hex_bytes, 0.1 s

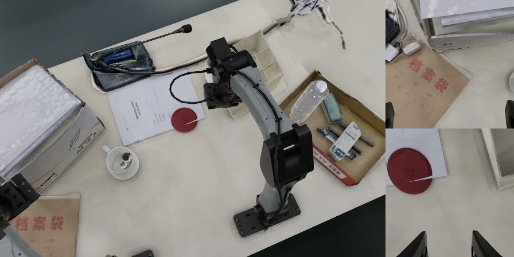R 71 933 389, -15 99 0, 97 15 17, 40. L -416 775 90, -27 90 33, 76 -1 65, 95. Camera 1082, 0 95 32, 100 0 0

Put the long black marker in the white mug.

8238B77F87E283F79697480080080080080080006E
